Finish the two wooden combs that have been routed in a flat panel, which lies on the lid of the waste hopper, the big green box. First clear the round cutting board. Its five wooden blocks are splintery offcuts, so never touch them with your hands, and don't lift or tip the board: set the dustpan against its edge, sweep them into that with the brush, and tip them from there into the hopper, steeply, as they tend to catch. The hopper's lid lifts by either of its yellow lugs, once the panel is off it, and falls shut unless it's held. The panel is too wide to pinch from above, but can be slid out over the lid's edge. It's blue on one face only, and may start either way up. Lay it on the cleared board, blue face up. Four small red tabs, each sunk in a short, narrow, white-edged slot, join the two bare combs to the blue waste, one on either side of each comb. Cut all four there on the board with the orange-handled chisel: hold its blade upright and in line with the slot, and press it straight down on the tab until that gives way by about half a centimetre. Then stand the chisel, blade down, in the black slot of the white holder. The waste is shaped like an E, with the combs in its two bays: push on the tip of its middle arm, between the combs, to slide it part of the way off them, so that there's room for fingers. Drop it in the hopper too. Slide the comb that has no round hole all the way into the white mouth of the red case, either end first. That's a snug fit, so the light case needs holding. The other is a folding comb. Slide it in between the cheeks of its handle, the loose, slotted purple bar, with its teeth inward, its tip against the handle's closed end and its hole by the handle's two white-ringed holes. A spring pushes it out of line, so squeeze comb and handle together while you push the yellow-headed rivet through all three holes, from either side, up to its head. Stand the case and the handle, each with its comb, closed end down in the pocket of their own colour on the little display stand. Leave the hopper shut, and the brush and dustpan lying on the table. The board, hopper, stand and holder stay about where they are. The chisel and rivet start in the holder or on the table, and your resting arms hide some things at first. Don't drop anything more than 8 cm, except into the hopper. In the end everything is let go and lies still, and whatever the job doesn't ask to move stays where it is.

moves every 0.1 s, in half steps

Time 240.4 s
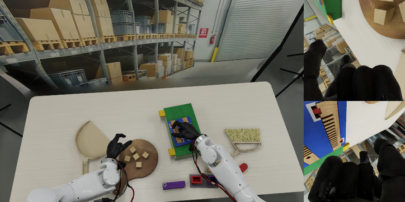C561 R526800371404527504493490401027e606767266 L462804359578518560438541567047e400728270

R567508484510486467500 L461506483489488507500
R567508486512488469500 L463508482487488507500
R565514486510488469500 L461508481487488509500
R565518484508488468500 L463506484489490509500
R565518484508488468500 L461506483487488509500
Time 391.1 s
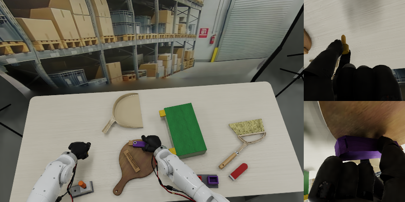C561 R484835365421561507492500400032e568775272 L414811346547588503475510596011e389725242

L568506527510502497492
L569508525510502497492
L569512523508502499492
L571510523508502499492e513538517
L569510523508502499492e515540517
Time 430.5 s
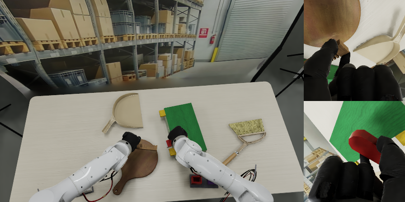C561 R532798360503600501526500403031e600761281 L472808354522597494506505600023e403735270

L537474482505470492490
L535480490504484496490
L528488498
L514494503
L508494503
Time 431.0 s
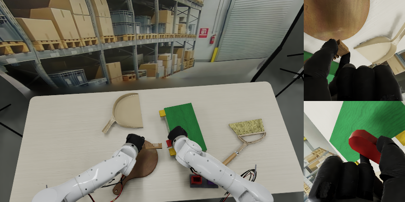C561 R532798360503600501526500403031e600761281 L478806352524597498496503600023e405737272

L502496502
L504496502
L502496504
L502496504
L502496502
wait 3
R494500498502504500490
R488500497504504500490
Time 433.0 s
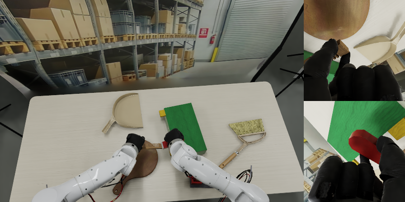C561 R528800358499600503520503402031e597763280 L478805352524597498496503600023e405737272

R499518488495514522490
R499520488494516524490
R499516490497512522490
R495514490497510518490
R493512491497510518490
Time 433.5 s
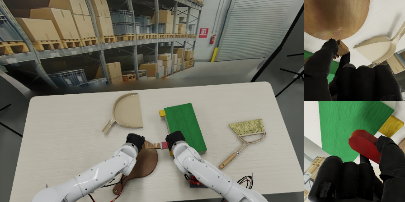C561 R527804356481598501508502400031e598767275 L478805352524597498496503600023e405737272

R491510491497510518490
R491508491499510518490
R492504493499506510490
R496502496
hold
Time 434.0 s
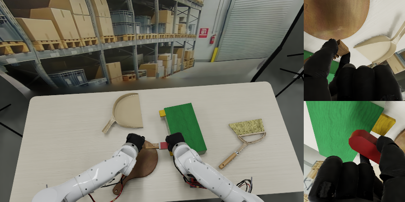C561 R525806355472596501502502400031e598769272 L478805352524597498496503600023e405737272

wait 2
R496500500500502504490 L506500500
R490500499502504506490 L512500501
R482500499 L520502501
R476500500 L524502502
R472500500 L528502502
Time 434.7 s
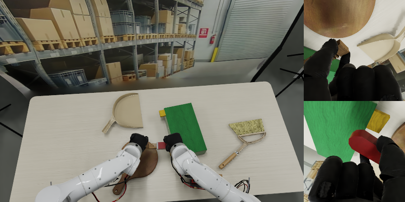C561 R522806354470595502500502400030e596770272 L483805352525597498496503600023e408738274

R472498500 L528502502
R480500499 L518502501
R484500501 L514502501
R484500501 L514502503
R482498499 L518500501
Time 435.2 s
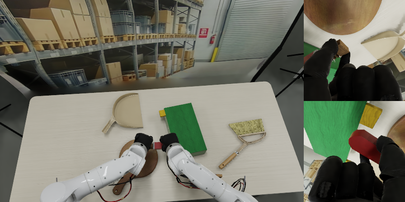C561 R517806354470595502500502400030e592770273 L489805353525597498496503600023e411739277

R490498499 L508502501
R490498501 L508502501
R488498501 L508502501
R490498499 L506502500
R490498499 L506502500498502500490
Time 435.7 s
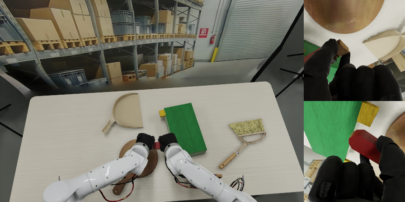C561 R516806354470595502499502400030e591771274 L491805353524597498496503600023e412739279

R486496497500498502490 L510500499
R488496497 L510498497
R490496497 L510498497
R488496497 L510498499
R488496497 L510498499
R490496497 L510498499
R490496497 L510498499
R488496497 L510498497
R488496497 L508496497
R494498498500498502518 L504498498
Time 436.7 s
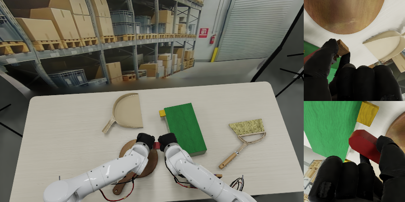C561 R516806354470595502499502400030e590771274 L491805353524597497496504600023e413739279

R500500500500500500518 L500500500500500500490
R500498500500500500514
R500500500
R510486501
R520472501
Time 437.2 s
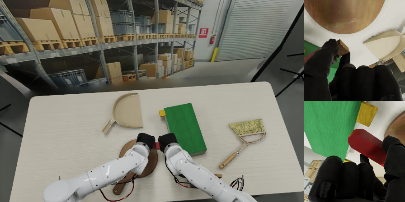C561 R516804354470595502499501400041e592770274 L491805353524597497496504600023e413739279

R540460507
R552456505
R564460506 L515492489512508507490
R568468506 L528484478525518512490
R572478505 L540484467527522512490
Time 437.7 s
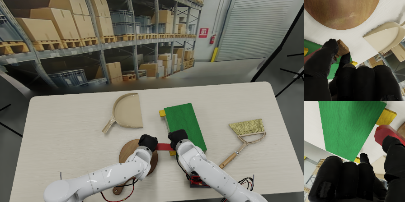C561 R528795355469595502500502400041e600767273 L493803351520598505502494600023e413739279

R572480505 L538486466527522514490
R572482505502498498500 L538484468529522514490
R574484507 L538484466529522514490
R576488505500498498500 L536486466527522514490
R576490507500496498500 L536486466527522514490e508516499
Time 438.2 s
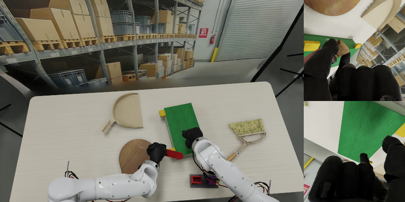C561 R546791356469595501502502400041e614761266 L503797344510594533525466591023e415738282

R576494507 L534486468527520514490e508522495
R574498507500496498500 L534492464525520512490
R570498505 L536488466527522514490
R572498507500498498500 L534490466527520516490
R572500507500496498500 L536486468527520514490e511524493
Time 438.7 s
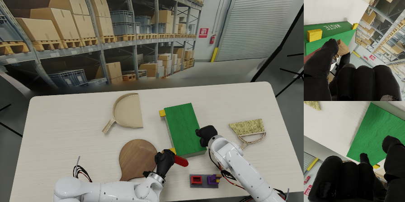C561 R561789357469595501506503400041e623754261 L511793338506584553544450575022e418741283

R574500505500496498500 L536488468525522514490e505528486
R574500505500496498500 L534492470523520516490
R572498507498496498500 L538490472525520518490
R572498507498496498500 L542492475523520522490
R572498507 L542494477523520524490
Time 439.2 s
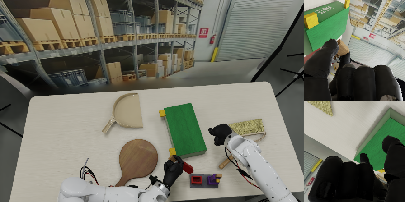C561 R579788359469595499511503401041e631744255 L523789330506569572567443549022e422745284

R562500504500498498500 L543492479520522525490
R550500501 L545496481518520527490
R536500500 L547494485516518529490e531498520
R528500502498498500500 L551498485514518531490e535496520
R518500501 L551496487514518531490
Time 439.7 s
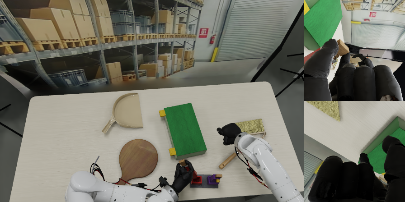C561 R589788359470595498513502401041e634739252 L535788325503559581587458527022e430743289

R514500503 L553496489512516533490
R506498500 L551500491510514535490
L553498491510516533490
L551498493510514533490
L544498495508512529490
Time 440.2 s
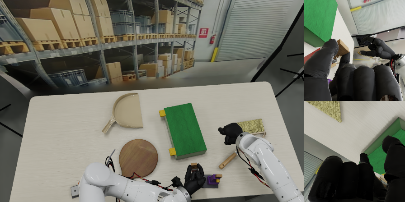C561 R590788359470595498513502401041e634739252 L548789322498553585598486512022e443739296

L532496496505508520490
L524502500505506514490
L522506499505506512490
L518510499503504512490
L514508499501504510490
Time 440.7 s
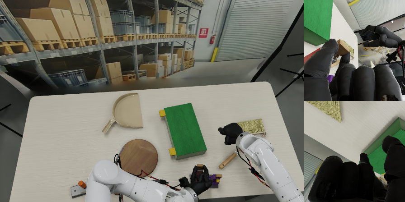C561 R590788359470595498513502401041e634739252 L555790320496549587600498506022e451737299

L512508499503504510490
L508504501502502506490
L502508502
L500512504
L500514502
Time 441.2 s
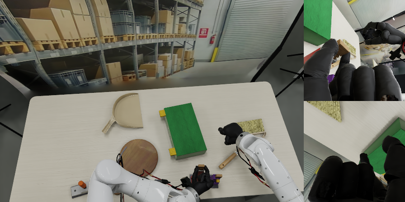C561 R590788359470595498513502401041e634738252 L556791321495548587600502505022e453737299

L500510498
L500506500
hold
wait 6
L502504500
L502508502498500498490
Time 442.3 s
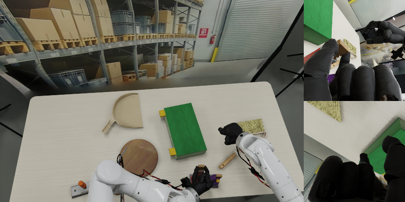C561 R590788359470595498513502401042e634738252 L556793321495549587600501504022e453738299

L500510502
L498512504
L498512504
L498510502
L500506504
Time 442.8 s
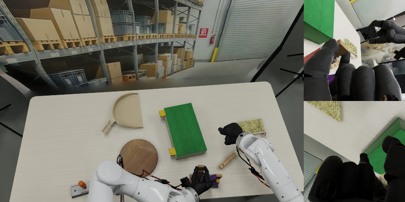C561 R590788359470595498513502401042e634738252 L556795321496549587600501505022e453739298

L500506506
L500504506502500500490
L500504504
L500506496504500498490
L499508492508500499490
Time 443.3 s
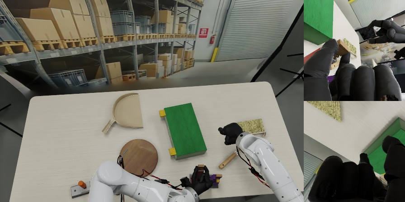C561 R590788359470595498513502401042e634738252 L556796321496547588600500504022e454740298

L497510488508500501490
L499508488508500501490
L499508488508500501490
L499508492
L499508492506500500490
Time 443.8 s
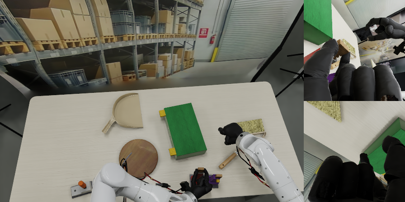C561 R590788359470595498513502401042e634738252 L556798319497541591600500504022e456742297

L499508490508500501490
L497512488508498501490
L499508492
L499510492506500500490
L499510492508500501490
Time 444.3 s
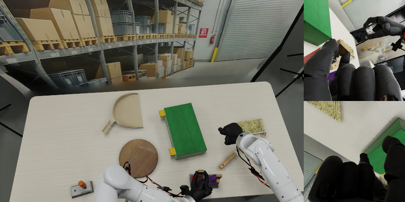C561 R590788359470595498513502401042e634738252 L556800316497534594600499504022e458745296

L499514490508500501490
L498510494
L496510494504498500490
L498510494506498500490
L499514492506500500490
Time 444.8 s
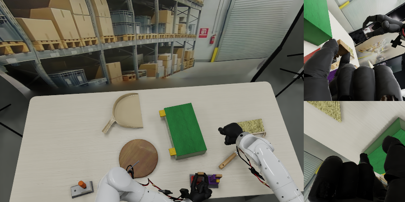C561 R590788359470595498513502401042e634738252 L556802314497529596600499504022e460748294

L498514496
L498514496504500500490
L498514496506500500490
L498510498
L498504500
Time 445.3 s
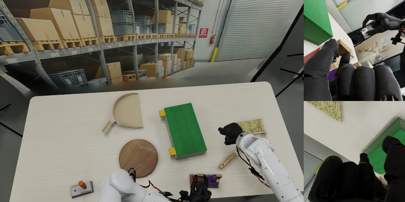C561 R590788359470595498513502401042e634738252 L556805313497526597600499503022e462750293

hold
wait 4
L498502500500498500525
L498502500500500500525
L500502500498500500517
hold
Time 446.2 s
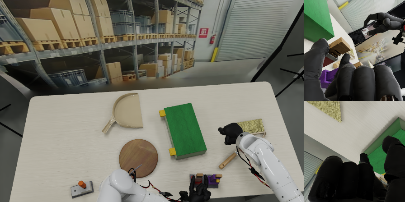C561 R590788359470595498513502401042e634738252 L556806313496527596600499504041e462750293

L502496502
hold
hold
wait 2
L500474500
L500450500
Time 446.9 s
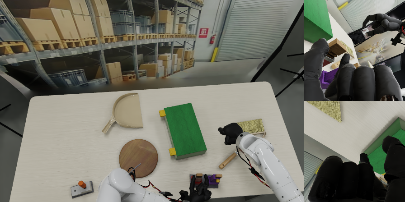C561 R590788359470595498513502401042e634738252 L556802313496527596600499504041e459748294

L487424507496506500500
L473410514490512499500
L458424525488516499500
L452444527486518501500
L442466530484516503500
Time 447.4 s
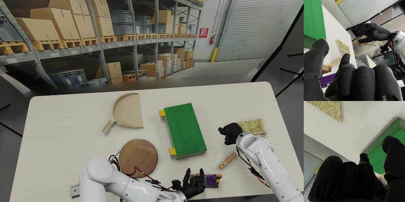C561 R590788359470595498513502401042e634738252 L547787318508538592600500492041e443730299

L442474532486514501500
L438482534486514501500
L436484534486514503500
L440484534488512503500
L452488529490510501500e442464468
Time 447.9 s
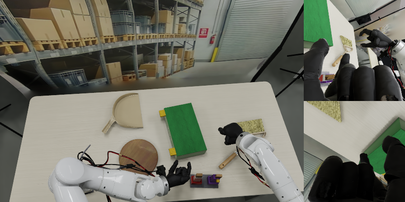C561 R590788359470595498513502401042e634738252 L532782325520550584598499478041e423714294

L460492523492508501500e454476471
L477494517496504502500
L481494517496502502500
L479498513494504502500
L477496517
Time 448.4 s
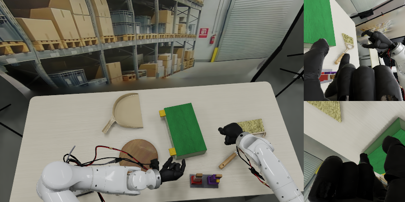C561 R590788359470595498513502401042e634738252 L527781329523555580596498473041e416710289

L481498513498502502500
L483500509496504502500
L483500513
L483500513496502500500
L485500509
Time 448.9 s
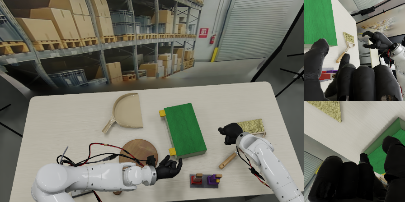C561 R590788359470595498513502401042e634738252 L523780330526557578595497470041e413708287

L489500509
L496502504
L498502504
L498502504
hold
hold
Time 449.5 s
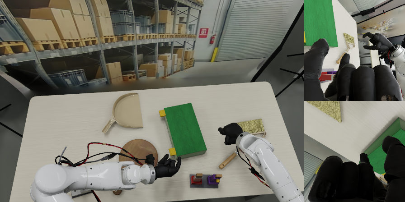C561 R590788359470595498513502401042e634738252 L522780331526557578595498470041e413707287

hold
hold
hold
hold
hold
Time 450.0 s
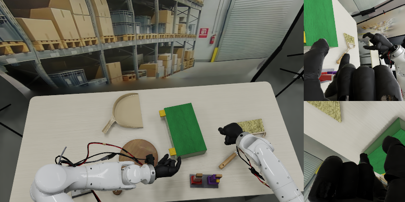C561 R590788359470595498513502401042e634738252 L522780331526557578595498470041e413707287

hold
hold
hold
hold
hold
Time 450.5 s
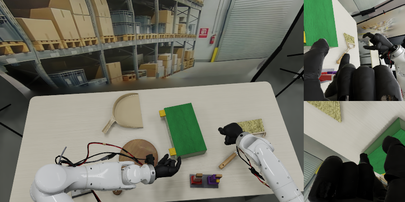C561 R590788359470595498513502401042e634738252 L522780331526557578595498470041e413707287

done
